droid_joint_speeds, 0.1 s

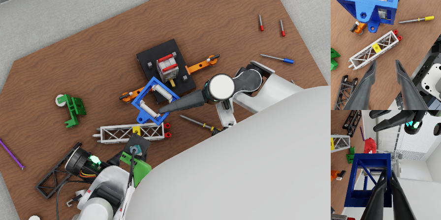R joints -25 -24 33 9 -67 -11 -52, 250 -9 156, 14 99 -6, -10 7 99, 5. L joints -12 33 -33 -36 -29 -11 66, 213 68 136, 39 -49 -78, -83 -55 -7, 26. Camera 151 45 817, 15 -8 -99, -45 -89 0

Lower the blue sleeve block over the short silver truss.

[0.04, 0.00, -0.13, 0.00, 0.09, 0.02, 0.14, 1.00, 0.00, 0.00, 0.00, 0.00, 0.00, 0.00, 0.00, 0.39]
